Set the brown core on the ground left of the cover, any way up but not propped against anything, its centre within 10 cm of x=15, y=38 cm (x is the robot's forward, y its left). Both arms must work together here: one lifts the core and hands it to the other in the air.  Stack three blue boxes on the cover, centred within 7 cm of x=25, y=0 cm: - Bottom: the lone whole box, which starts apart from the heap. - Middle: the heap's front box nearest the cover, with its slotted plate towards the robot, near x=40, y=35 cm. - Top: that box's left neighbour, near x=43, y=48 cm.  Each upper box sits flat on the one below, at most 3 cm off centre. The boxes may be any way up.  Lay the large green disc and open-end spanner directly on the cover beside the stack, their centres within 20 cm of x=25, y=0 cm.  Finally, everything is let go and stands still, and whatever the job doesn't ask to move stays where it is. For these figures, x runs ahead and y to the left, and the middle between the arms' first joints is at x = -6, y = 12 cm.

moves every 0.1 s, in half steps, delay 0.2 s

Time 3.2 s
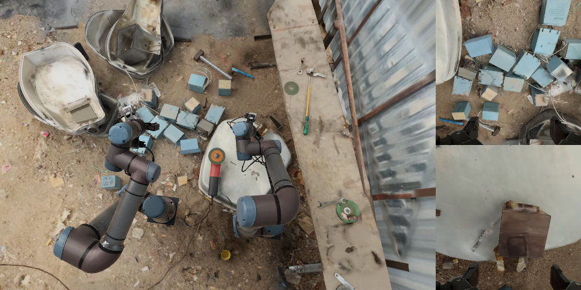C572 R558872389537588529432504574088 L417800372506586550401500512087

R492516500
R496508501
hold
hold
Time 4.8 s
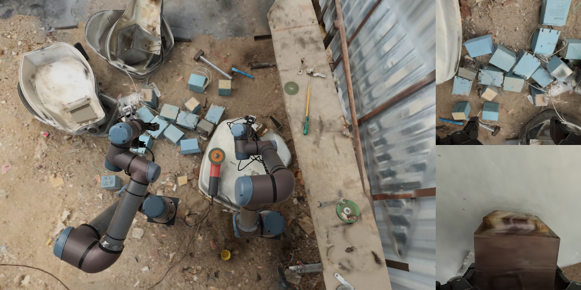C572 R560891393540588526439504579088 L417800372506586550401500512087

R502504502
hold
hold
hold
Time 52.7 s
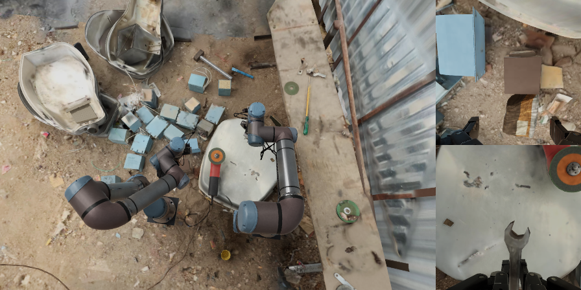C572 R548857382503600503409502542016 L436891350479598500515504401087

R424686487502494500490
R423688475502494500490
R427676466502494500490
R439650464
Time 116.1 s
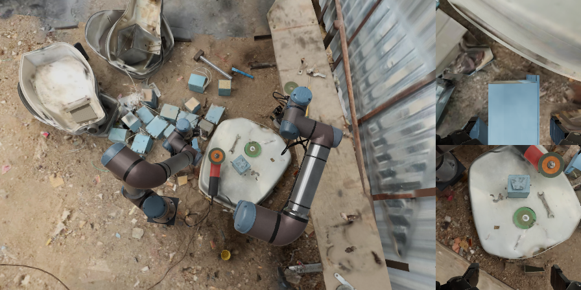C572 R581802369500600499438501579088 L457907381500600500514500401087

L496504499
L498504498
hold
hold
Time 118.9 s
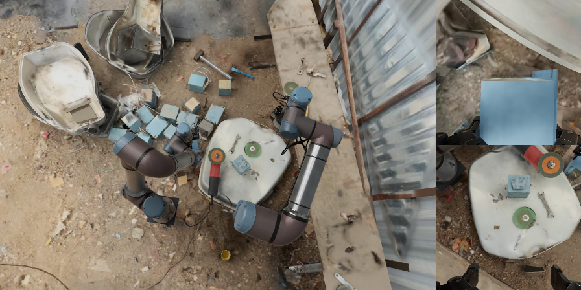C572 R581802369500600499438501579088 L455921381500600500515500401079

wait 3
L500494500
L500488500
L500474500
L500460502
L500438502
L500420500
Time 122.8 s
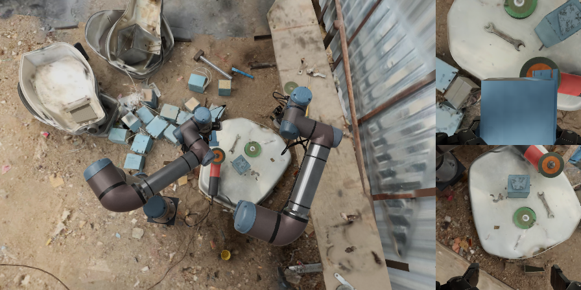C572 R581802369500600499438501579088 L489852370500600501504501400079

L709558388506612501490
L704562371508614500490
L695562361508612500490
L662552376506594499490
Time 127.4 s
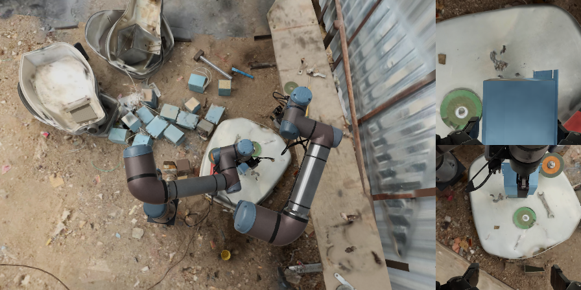C572 R581802369500600499438501579088 L538868343503600505422506438087

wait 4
L500484500
L500466498
L494428501
L490394502
L474372520
L457360538
L444354553
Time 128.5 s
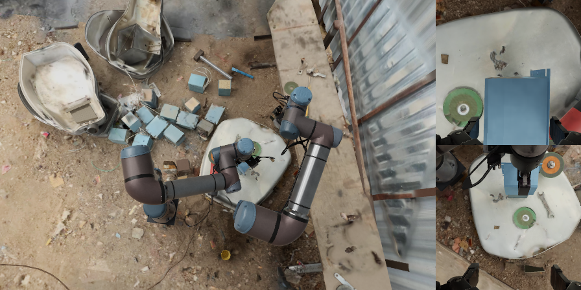C572 R581802369500600499438501579088 L537860343503600505422506438087

L435352561
L447388548
L462422535
L479454519
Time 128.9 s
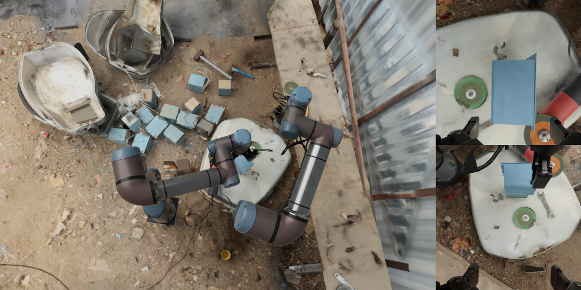C572 R581802369500600499438501579088 L530843349503600505422506438087

L490476510
L497488505
L498494502
L500496500
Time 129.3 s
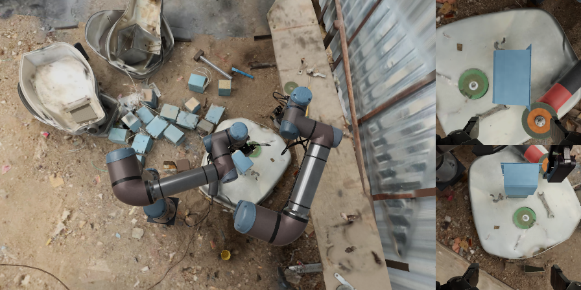C572 R581802369500600499438501579088 L528838351503600505422506438087

hold
hold
hold
hold
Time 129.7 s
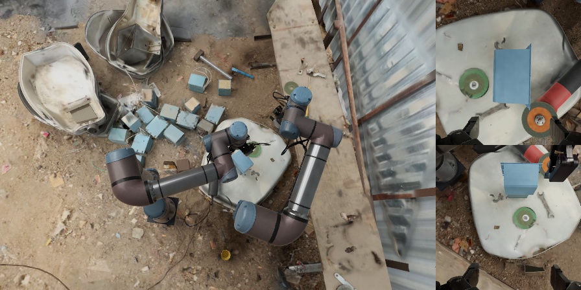C572 R581802369500600499438501579088 L527837352503600505422506438087

hold
L495512513
L476542550500496500500
L442588604500492502500
L393642663498488502500
L401626643498490502500
L351664676497486505500
L381626631496490503500
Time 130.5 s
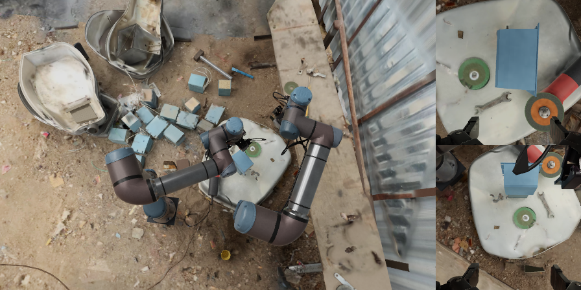C572 R581802369500600499438501579088 L522845362503600505424506436087

L320664656497486505500
L355628616496488503500
L289666632496484503500
L330630597496488503500
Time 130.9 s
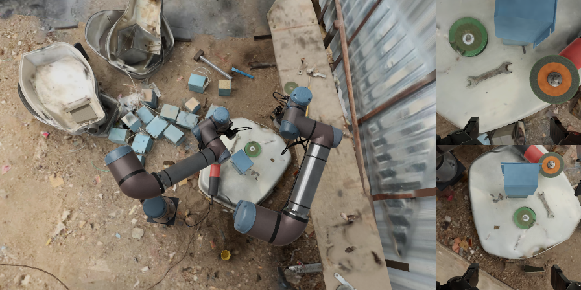C572 R581802369500600499438501579088 L506862381502600504427504432087

L266664602496486503500
L317626571496488503500
L261652567496486501500
L315616543496490501500
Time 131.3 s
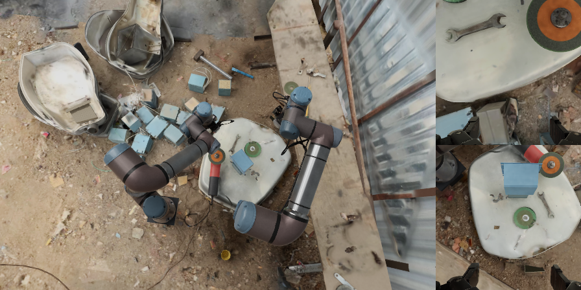C572 R581802369500600499438501579088 L480882396500600503431502427087

L273634529496488501500
L328602516496490501500
L304612502496488501500
L310606491496488501500
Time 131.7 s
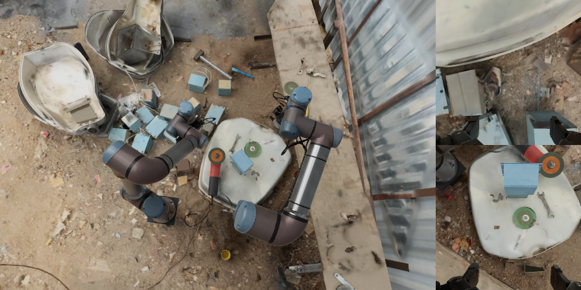C572 R581802369500600499438501579088 L458895401500600502435501424087

L335590486498490500500
L380566484498494500500
L426540487
L460522492
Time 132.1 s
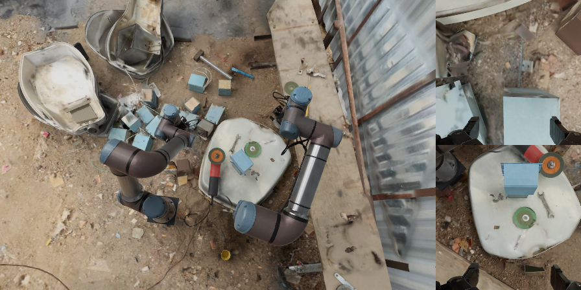C572 R581802369500600499438501579088 L437907401500600501438500421087

L480512494
L489508496
L493506497
L496504499
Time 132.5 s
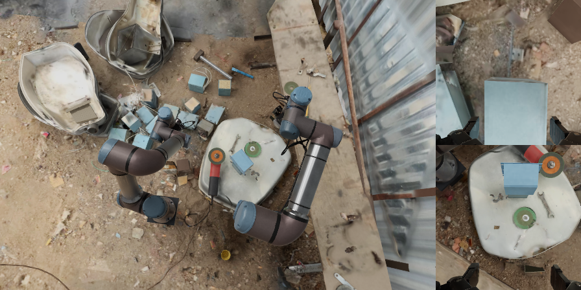C572 R581802369500600499438501579088 L430911400500600500439500421087

hold
hold
hold
hold
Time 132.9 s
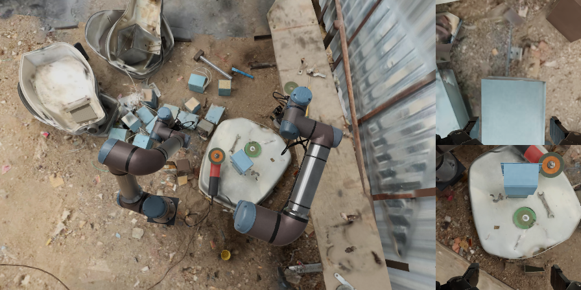C572 R581802369500600499438501579088 L429912400500600500439500421087

hold
L502500500
L502502500
L502504500
L500504500
L500506500
L500508500
L498508500
L498508500
L498508500
L498508498
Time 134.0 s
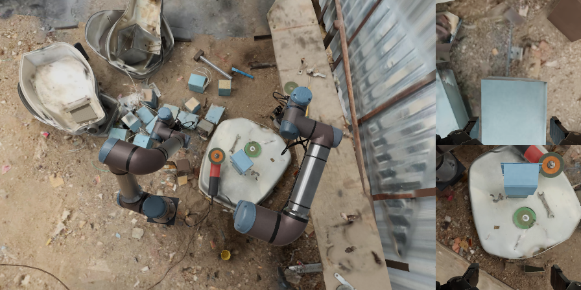C572 R581802369500600499438501579088 L429912400500600500439500421087

L500508498
L500508498
L500508498
L500508500
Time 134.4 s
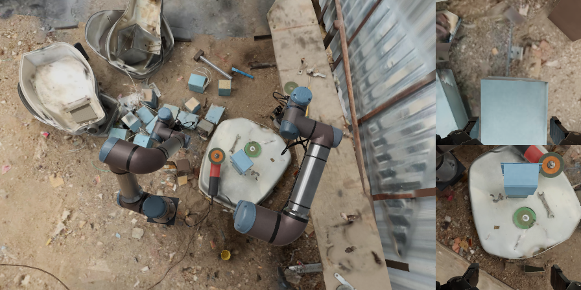C572 R581802369500600499438501579088 L429913400500600500439500421087

L500508500
L500508500
L500508500
L500508498
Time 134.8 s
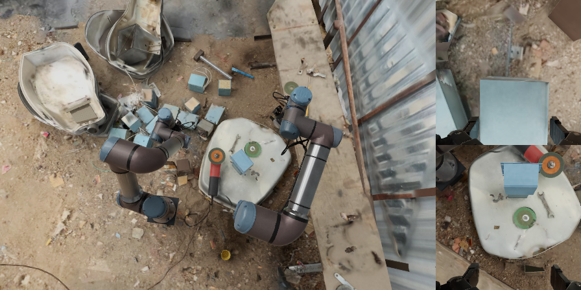C572 R581802369500600499438501579088 L429914400500600500439500421087

L500508498
L500506498
L500506498
L500504500
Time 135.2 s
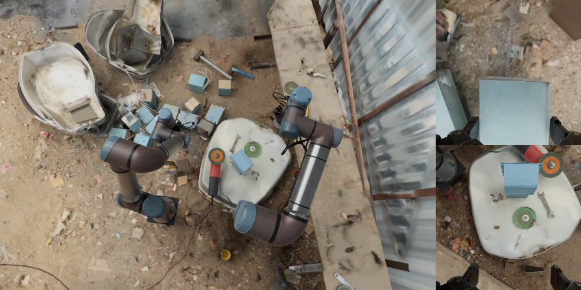C572 R581802369500600499438501579088 L429915400500600500439500421087

hold
hold
hold
hold
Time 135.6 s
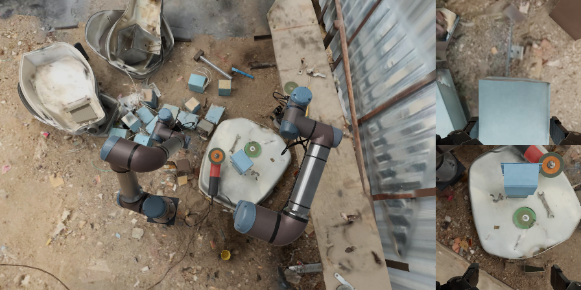C572 R581802369500600499438501579088 L429916400499600500439500421087

L500508500
L500526500
L500534500
L500530500
L500522500
L500512500
L500506500
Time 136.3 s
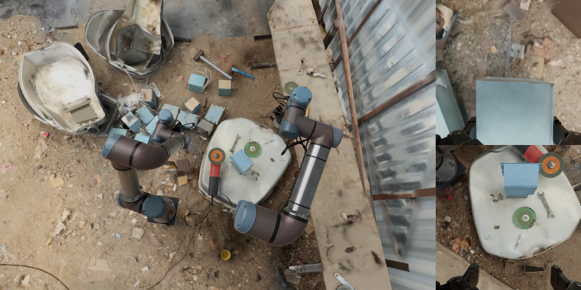C572 R581802369500600499438501579088 L429919400500600500439500421087

hold
hold
hold
hold
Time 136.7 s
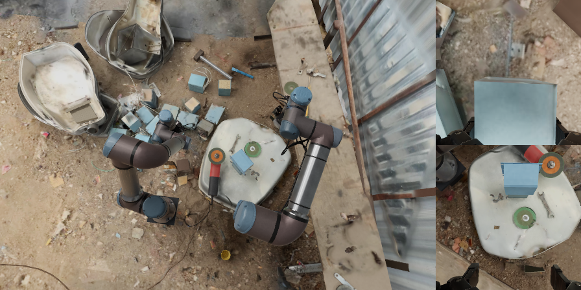C572 R581802369500600499438501579088 L429920400500600500439500421087

L500498500500498500460
L500498500500498500460
L500498500500498500460
hold
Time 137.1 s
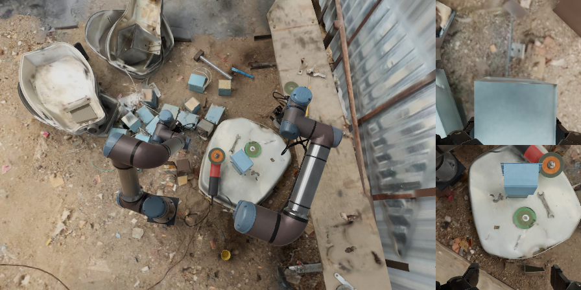C572 R581802369500600499438501579088 L429920400499600500439500421087

L500498500500500500460
L500498500500500500460
L500498500500500498460
hold
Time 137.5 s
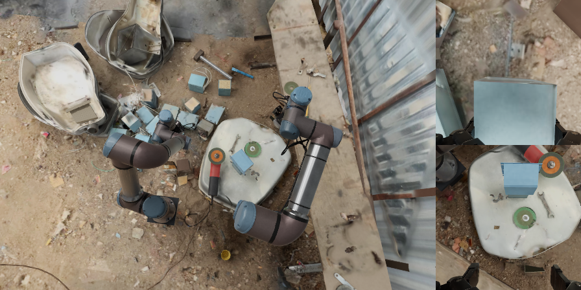C572 R581802369500600499438501579088 L429920400499600500440499420084

hold
hold
hold
L498494502
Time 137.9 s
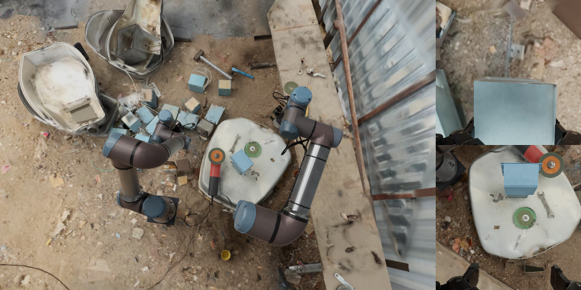C572 R581802369500600499438501579088 L429920400500600499440499420084

L500488502
L500474502
L500462502
L500440502
L500422500
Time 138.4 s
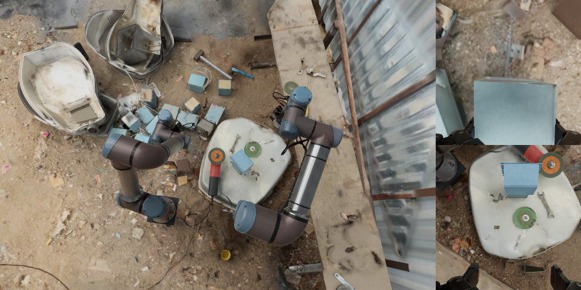C572 R581802369500600499438501579088 L429918400500600499440500420084

L500392500
L500366500
L507344496
L517330494
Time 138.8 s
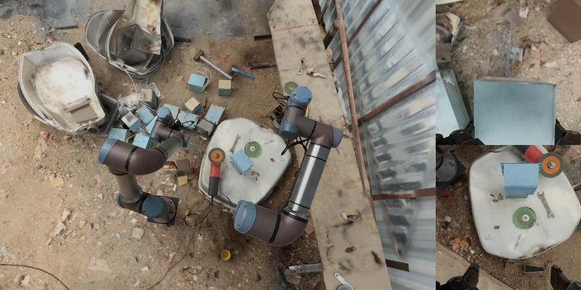C572 R581802369500600499438501579088 L429910400500600499440500420084

L536324486
L555324480
L547368482
L557370478
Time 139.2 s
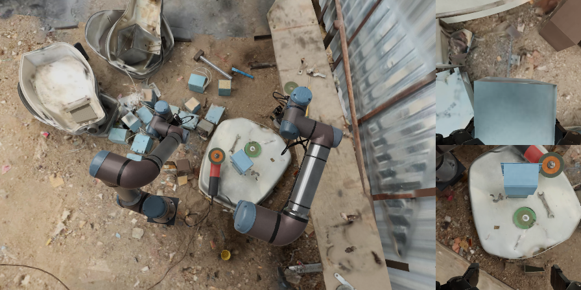C572 R581802369500600499438501579088 L431890400500600499440500420084

L562368475
L572356473
L578344471
L581338469
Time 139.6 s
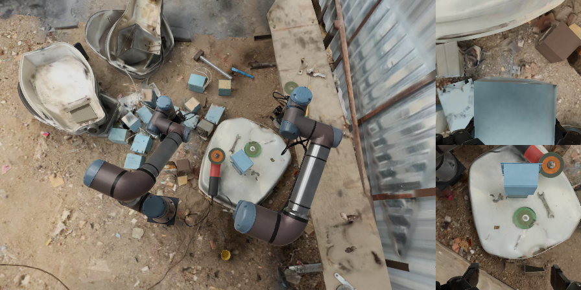C572 R581802369500600499438501579088 L438873397500600499440500420084

L564374476
L564372474
L566370474
L572356473
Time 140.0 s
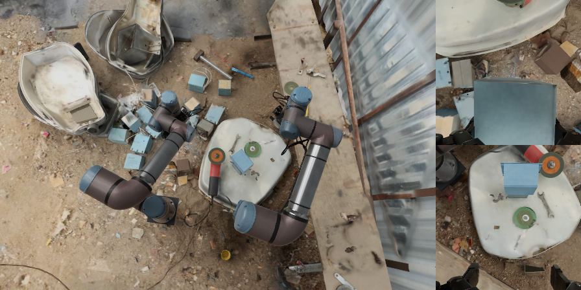C572 R581802369500600499438501579088 L447855394500600499440500420084

L580344471
L582338471
L564374476
L543414483
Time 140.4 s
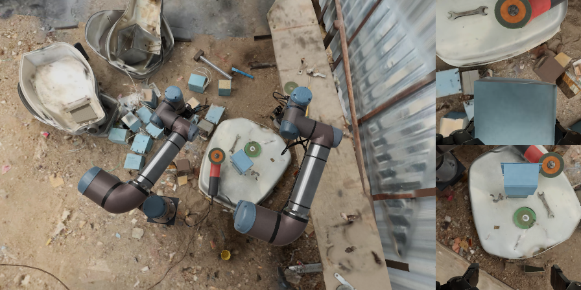C572 R581802369500600499438501579088 L455839391500600499440500420084

L524450489
L513476493
L505488497
L504494499
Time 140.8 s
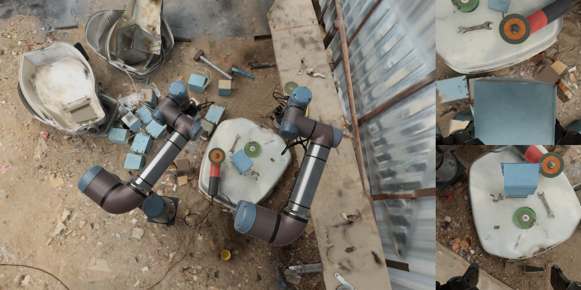C572 R581802369500600499438501579088 L461827389500600499440500420084

hold
hold
hold
hold
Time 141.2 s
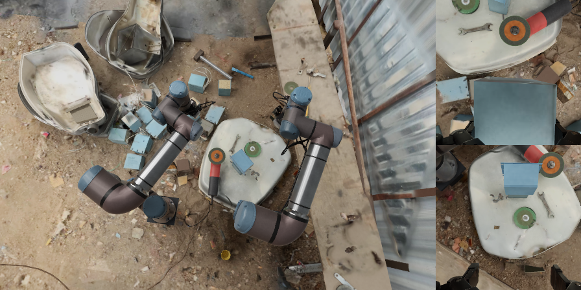C572 R581802369500600499438501579088 L462825388500600499440500420084

hold
L518506498500502502490
L571516487502506502490
L646528465502512502490
L726544430504520501490
L699540436502518500490
L746548397504522499490
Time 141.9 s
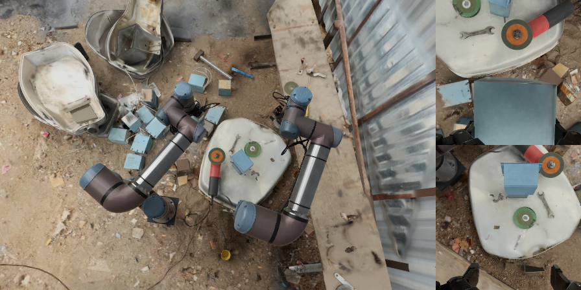C572 R581802369500600499438501579088 L473827386500600501437500422084

L683538417502516500490
L723546373504520499490
L745554332504524499490
L701546356502520500490
